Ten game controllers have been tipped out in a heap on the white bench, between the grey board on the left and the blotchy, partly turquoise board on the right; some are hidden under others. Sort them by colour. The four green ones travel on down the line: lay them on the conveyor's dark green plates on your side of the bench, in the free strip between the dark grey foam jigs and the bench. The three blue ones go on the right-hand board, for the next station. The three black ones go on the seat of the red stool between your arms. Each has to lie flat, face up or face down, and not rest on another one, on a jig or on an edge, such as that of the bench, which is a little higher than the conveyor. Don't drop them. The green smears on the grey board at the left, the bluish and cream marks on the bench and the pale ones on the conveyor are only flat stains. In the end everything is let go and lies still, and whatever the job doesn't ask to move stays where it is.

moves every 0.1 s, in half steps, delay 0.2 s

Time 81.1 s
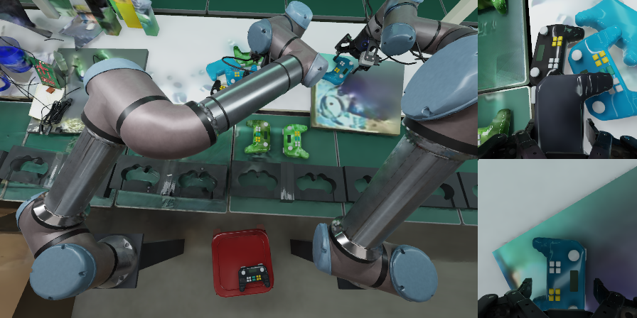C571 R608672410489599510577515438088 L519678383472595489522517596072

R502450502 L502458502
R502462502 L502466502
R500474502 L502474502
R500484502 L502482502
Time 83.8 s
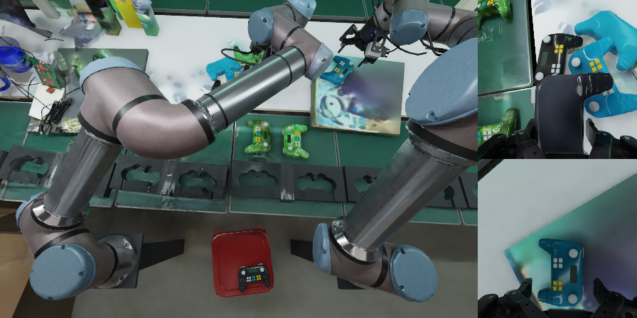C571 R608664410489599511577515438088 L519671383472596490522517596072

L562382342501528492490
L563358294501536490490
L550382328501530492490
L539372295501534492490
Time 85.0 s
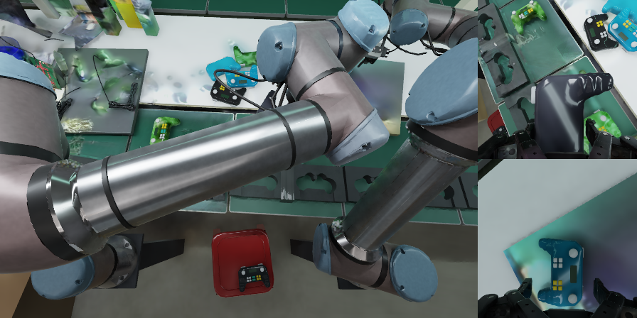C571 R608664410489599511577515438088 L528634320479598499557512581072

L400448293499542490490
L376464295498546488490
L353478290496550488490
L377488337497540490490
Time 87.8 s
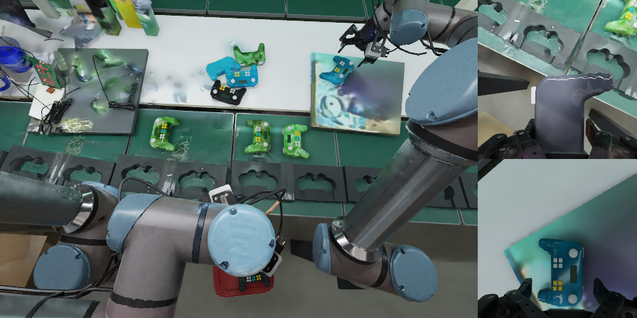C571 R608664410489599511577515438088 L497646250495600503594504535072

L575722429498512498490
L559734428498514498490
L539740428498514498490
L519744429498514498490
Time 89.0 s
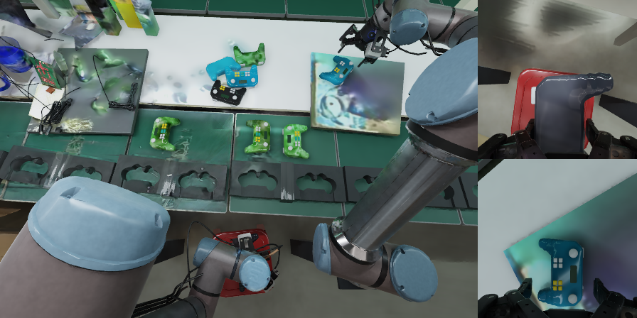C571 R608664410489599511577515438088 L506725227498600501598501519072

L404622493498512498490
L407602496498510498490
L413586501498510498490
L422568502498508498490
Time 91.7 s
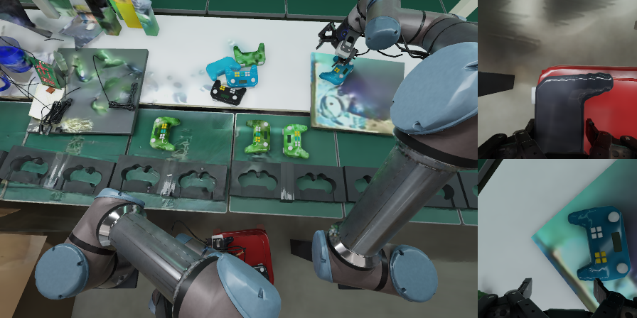C571 R582665413480597516561525425088 L481754226500600499600500509072

R246516469487550538500
R250514459483548539500
R261512451481544537500
R277512445480540535500
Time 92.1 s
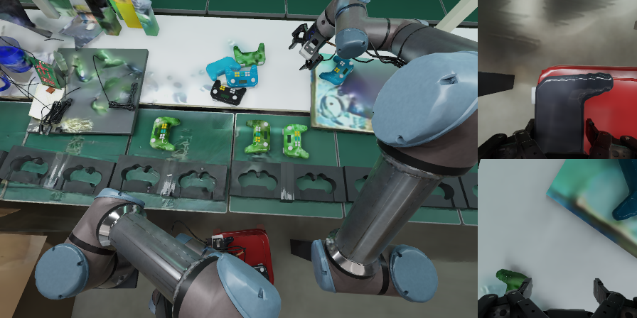C571 R553666412470594518540530413088 L481754226500600499600500509072

R301510442480536531500
R327510444481530527500
R360508450483524522500
R398508461486518516500
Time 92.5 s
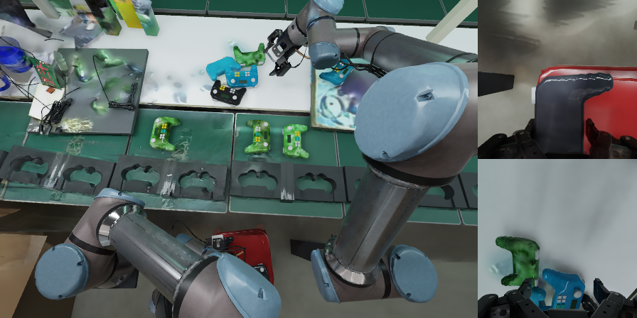C571 R526667406459590518520528406088 L481754226500600499600500509072

R436506474491510509500
R464506485495506505500
R481506490
R491506493
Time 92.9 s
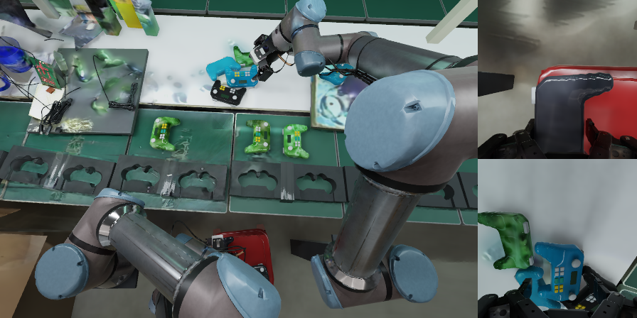C571 R512667401454587516510523403088 L481754226500600499600500509072

R496506497
R497506496
R498506498
R498506498
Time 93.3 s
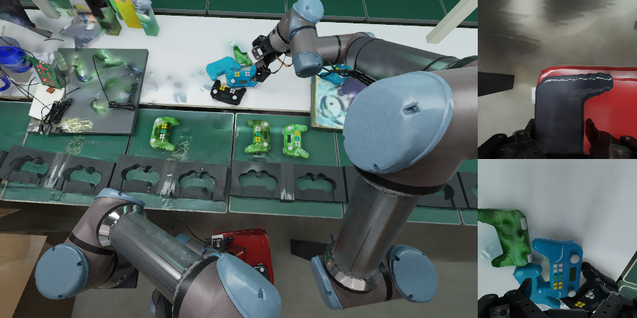C571 R510667401454587516509523403088 L481754226500600499600500509072

R500504498
hold
hold
hold
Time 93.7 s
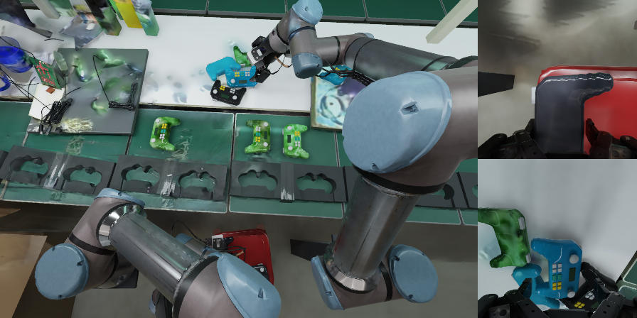C571 R510668400454587516509522403088 L481754226500600499600500509072

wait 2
R502506502503498506500 L500512500500502498490
R504512501504496512500 L500524500
R506520501506496517500 L502536500
R508526501507496521500 L502544498
R506524501506496517500 L502538498
R498528502504496514500 L502536498
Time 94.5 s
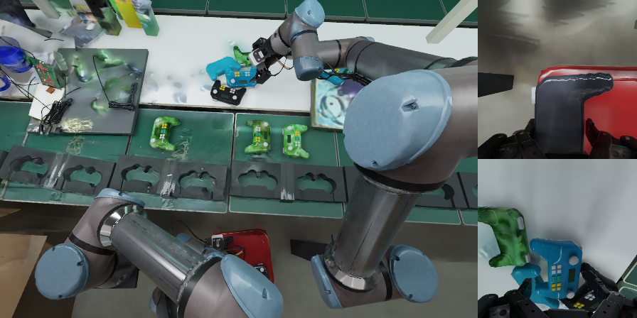C571 R510669400450585516510524403088 L481756226500600499600500509072

R493532505503498510500 L502534498
R487536506501498506500 L502534498
R483540506 L502534498
R483538506501500504500 L502530498498502498490
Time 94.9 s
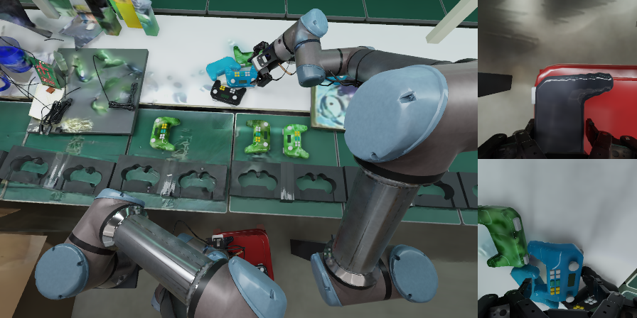C571 R510672401444581517509527404088 L481761226500600499600500509072

R479538507 L502532498
R475536509 L502532498
R473536510 L502534500
R477528509 L502526500
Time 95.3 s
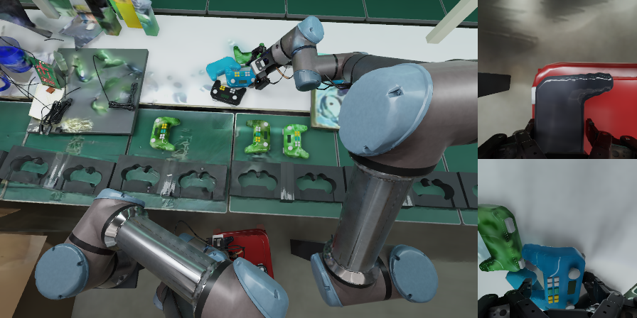C571 R508677401443580517509527404088 L481765226501600499600499508072

R483520506 L502518500
R490512503 L502512500
R494506503 L502506500
R496502503
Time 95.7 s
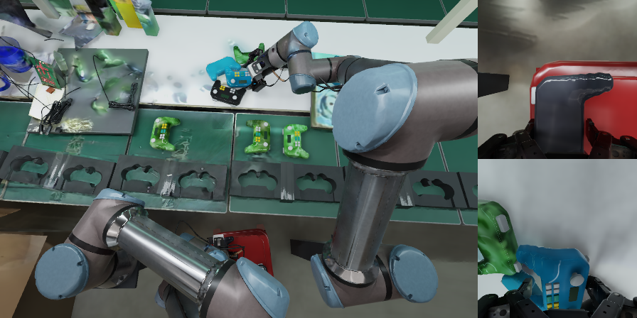C571 R506681402443580517509527404088 L481768226501600498600499508072

R498500502500500500460 L502500500500500500516
R498500502500500500460 L502498500500500500516
R500500500500500500460 L500498500500500500516
L500498500500500502516
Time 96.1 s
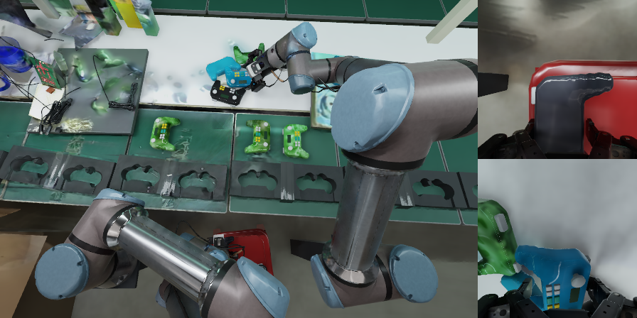C571 R505681402443580517509527404088 L481769226501600498600499508072

R500500500500500500460 L500498498500500500516
R500500500500500500460
R500500500500500500460
R500500500500500500460
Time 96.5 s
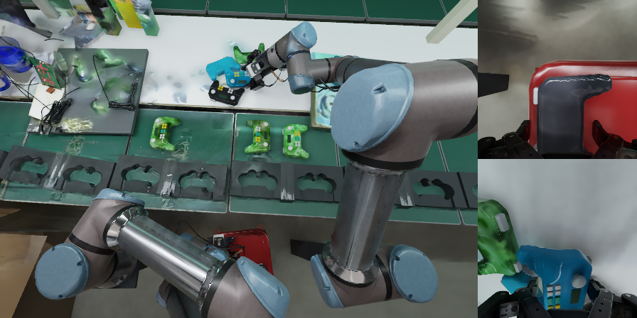C571 R505681402443580518509527404073 L481769226501600498600499508087

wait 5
R500492500 L500488502
R500482500 L500476502
R500472500 L500464502
R500462500 L500458502
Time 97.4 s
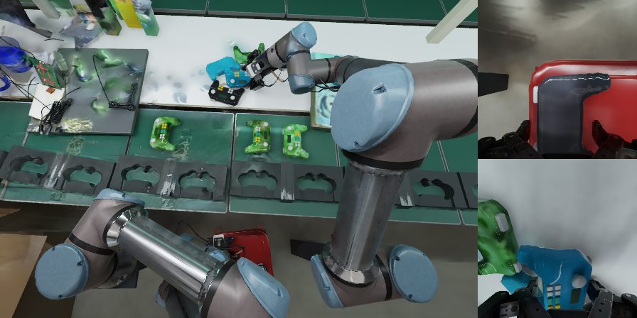C571 R505681402443580518509527404073 L481768225501600498600499508087

R500454502 L500454502
R500456502 L500456502
R500456502 L500454502
R500456502 L500454502
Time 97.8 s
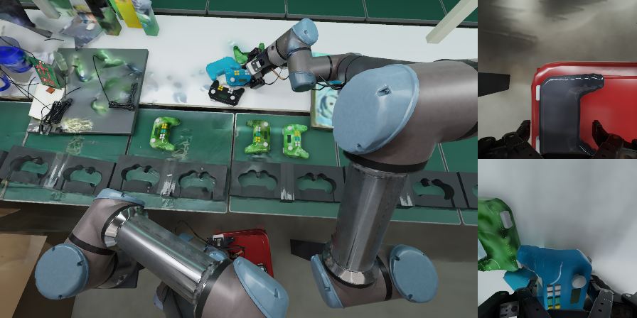C571 R505678402443580517509527404073 L481764225501600498600499508087

R500454502 L500452502
R500454502 L500450502
R500452502 L500450502
R500456502 L500454502
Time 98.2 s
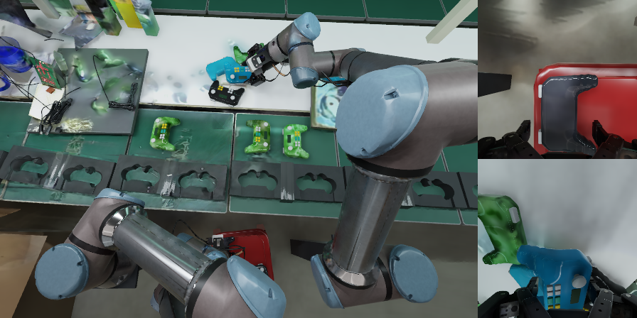C571 R505674402443580517509527404073 L481758226501600498600499508087

R500466502 L500466502
R500474502 L500478502
R500482502 L500488502
R500488502 L500494502
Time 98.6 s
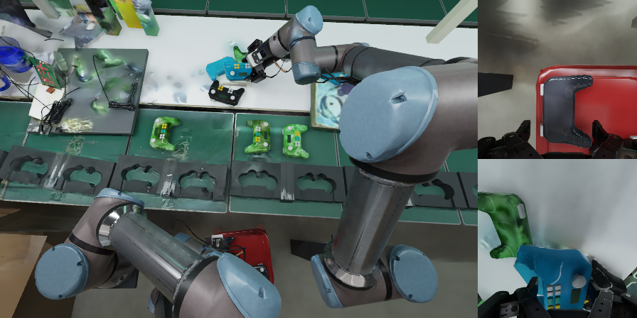C571 R505669402443580517509527404073 L481753226501600498600499508087

R500490502
R500492502
R500494502
R500494502
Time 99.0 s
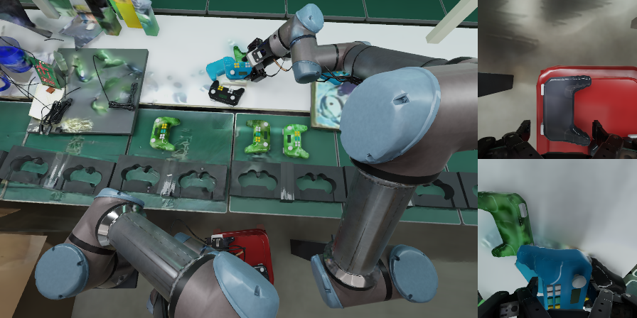C571 R505668402443580517509527404073 L482752226501600498600499508087

hold
hold
hold
hold
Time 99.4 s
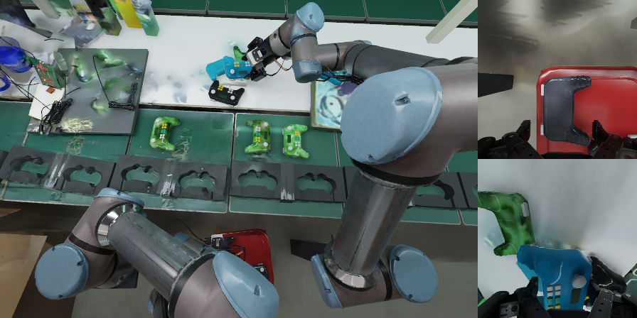C571 R505667402443580518509527404073 L482752226501600498600499508087

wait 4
R521502505500502498490
R579498520498512498490
R666494536495524495490
R769490547493540493490
R737492539495536495490
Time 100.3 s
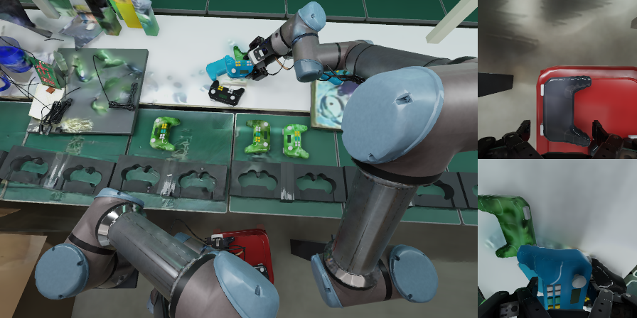C571 R508667403443580518508527404073 L482752226501600498600499508087

R809488530493546493490
R734492515495536495490
R809490499491546493490
R737492493493536495490
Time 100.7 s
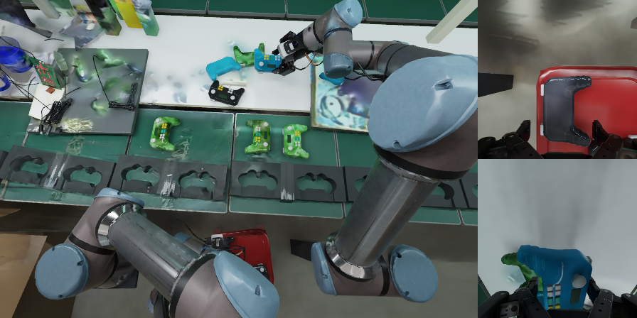C571 R539666409449582525493525403073 L482752226501600498600499508087

R811492469491548493490
R740494470493538495490
R801492440489548495490
R729494447492538497490
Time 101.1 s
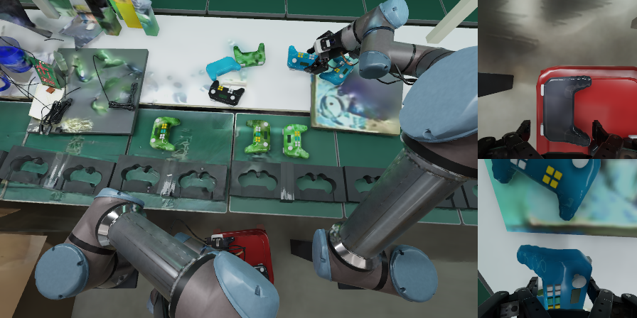C571 R571665409456584531477523405073 L482752226501600498600499508087

R777494417489548495490
R709496430492536497490
R739496404492542497490
R743498385490544497490
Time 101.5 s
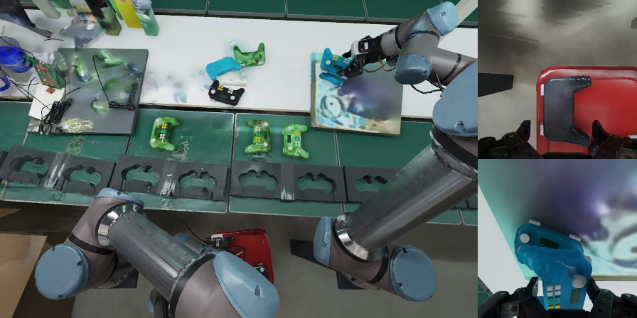C571 R603664402463586535461520410073 L482752226501600498600499508087

R693498404492536499490
R676500400492534499490
R632500418494526499490
R591502441496518499490
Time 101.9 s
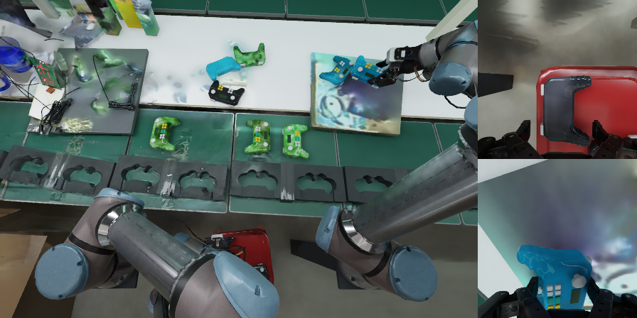C571 R631663391470588538446517417073 L482752226501600498600499508087

R556502462498512498490
R529502478498506500490
R513502488
R505500493
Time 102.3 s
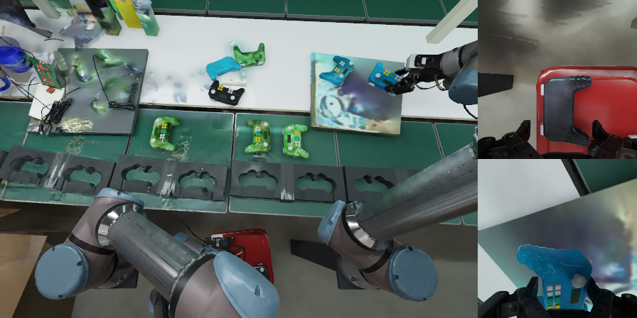C571 R643663384474589538440516422073 L482752226501600498600499508087

R501502496
hold
hold
hold
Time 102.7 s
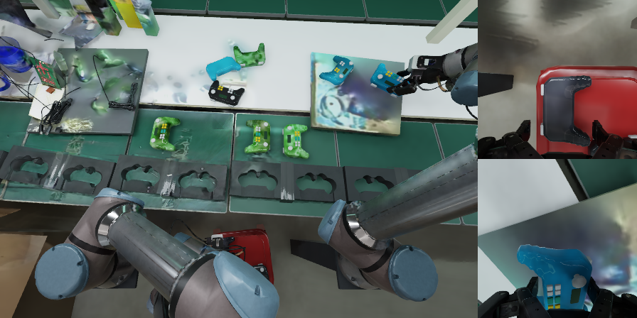C571 R645663382474589538439515423073 L482752226501600498600499508087

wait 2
L502496500
L510484501500496500500
L525466505500494500500
L540442511498490500500
L553416519498484500500
L562390528496480499500
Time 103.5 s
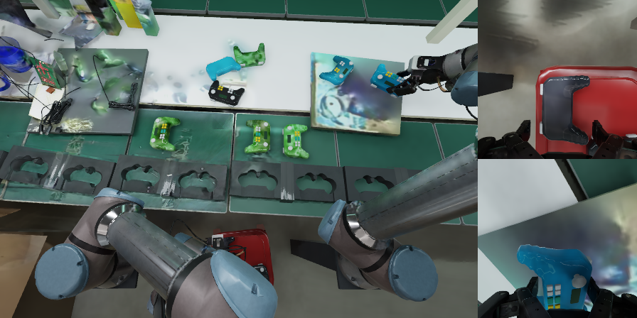C571 R645663382474589538439515423073 L483750226501600498600499509087

L566364538496478499500
L565342550496474499500
L557322563494474499500
L542304575494472497500
